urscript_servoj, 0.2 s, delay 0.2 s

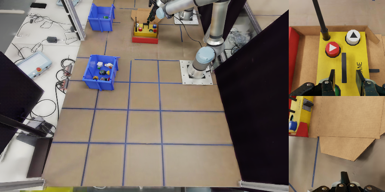R joints 9 -99 145 -90 -73 -91, 222 -432 66, 19 71 -67, 12 -70 -71, 0. L joints -137 -110 -110 -27 111 -40, 405 -117 130, 50 -2 -87, -4 -100 0, 36. Camera 465 1133 1020, -3 -46 -89, -100 -1 3
servoj([0.1492, -1.7340, 2.5297, -1.5780, -1.2683, -1.5921]) # right
rq_move(255) # right
servoj([-2.3909, -1.9176, -1.9252, -0.4714, 1.9324, -0.7026]) # left
rq_move(149) # left

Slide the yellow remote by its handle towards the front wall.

servoj([-2.3791, -1.9588, -1.9239, -0.4283, 1.9290, -0.6899]) # left
rq_move(150) # left
